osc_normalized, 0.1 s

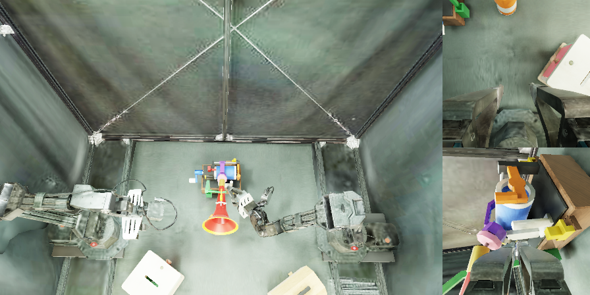R 161 -20 115, 78 57 -25, -20 -15 -97, 0. L 1 254 237, 0 -30 -95, -100 -1 0, 32. Camera -229 12 1245, 45 0 -89, 2 -100 1

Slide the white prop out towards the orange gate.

[-0.010, 0.006, -0.002, 0.000, 0.000, 0.000, 1.00, 0.000, 0.000, 0.000, 0.000, 0.000, 0.000, -0.25]
